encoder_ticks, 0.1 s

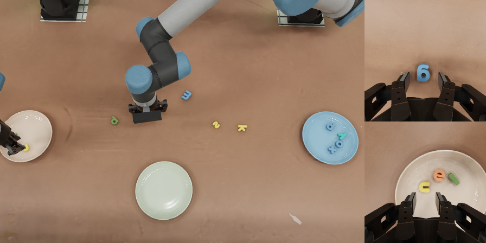R joints -194 -59 97 -127 -90 39, 639 -550 72, -1 0 -100, -80 -59 1, 33. L joints -240 -38 64 -115 -90 -70, 504 -94 34, 0 1 -100, 17 -99 -1, 47. Camera 876 51 1055, -32 -3 -95, -3 100 -2
-162,1379,3150,600,1022,2496,33,-688,1614,2773,734,1027,1248,47

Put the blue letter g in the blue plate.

-163,1364,3143,616,1022,2495,33,-689,1621,2778,724,1027,1248,47
